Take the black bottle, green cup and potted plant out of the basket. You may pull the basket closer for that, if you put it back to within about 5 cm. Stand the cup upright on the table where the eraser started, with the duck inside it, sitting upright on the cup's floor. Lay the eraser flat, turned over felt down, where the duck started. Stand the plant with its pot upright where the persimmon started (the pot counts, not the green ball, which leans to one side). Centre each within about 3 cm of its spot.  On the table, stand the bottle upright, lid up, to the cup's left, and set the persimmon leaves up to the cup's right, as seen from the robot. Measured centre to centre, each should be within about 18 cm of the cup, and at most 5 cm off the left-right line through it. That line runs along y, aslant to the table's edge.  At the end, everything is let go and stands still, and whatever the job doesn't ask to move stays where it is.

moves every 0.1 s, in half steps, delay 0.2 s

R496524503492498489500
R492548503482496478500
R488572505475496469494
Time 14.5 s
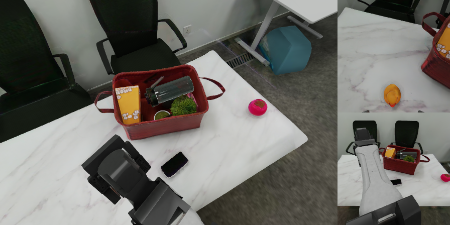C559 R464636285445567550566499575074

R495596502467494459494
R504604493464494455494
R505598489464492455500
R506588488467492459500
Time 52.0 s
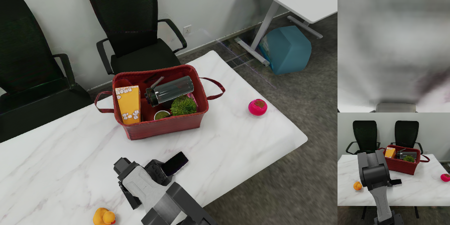C559 R501693297539588528439502579055

R496416500499508520500
R487378503500514536500
R474378503500518549500
R466400496496520552500
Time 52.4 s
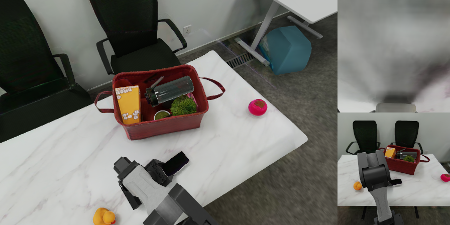C559 R501689297538588527440501580055

R463442481488518550500
R459464475485520548500
R453468474486522554500
R443460480492524561500
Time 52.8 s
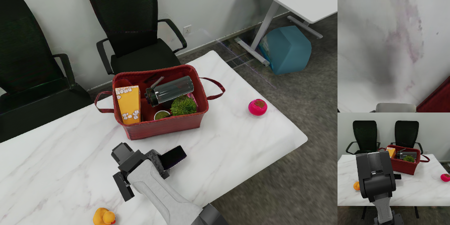C559 R496676299520594527447487584055

R438456484494526564500
R430454492497526568500
R425454498499526569500
R421452500499526569500
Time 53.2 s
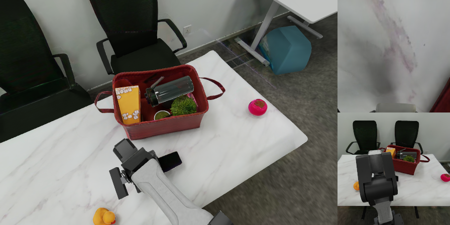C559 R491674296502598520459483590055

R424452500500524567500
R425452498498524566500
R428454497498524566500
R430458492496524565500
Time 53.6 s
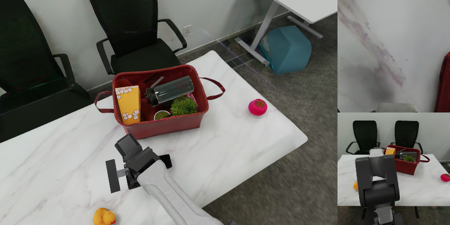C559 R482671296479596520475475593055

R430460492494524564500
R429456493495522567500
R428452497497522568500
R429448498498522566500
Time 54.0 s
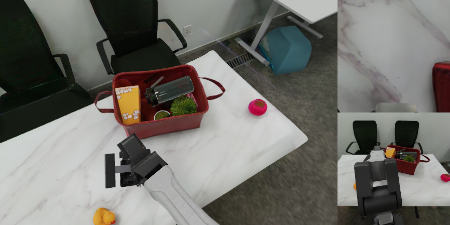C559 R474669296458588522492472596055

R428444500498522566500
R428440500498520566500
R428438500498520566500
R427436499499520569500
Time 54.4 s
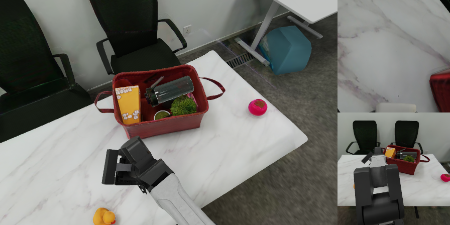C559 R466668295441576527510474596055

R425434498499518569500
R423430497500518572500
R420424495500516572500
R421420496501516572500
